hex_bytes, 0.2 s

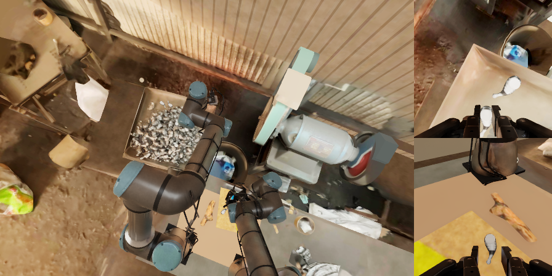R 113 1208 -98, -55 72 -43, -60 1 80, 35. L -28 1221 398, 0 100 -1, 16 -1 -99, 18. Camera 1234, 1 98 21, 100 -1 0

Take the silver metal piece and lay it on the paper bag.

8237FF7637E67F080E9C87F083170A800800800FF4
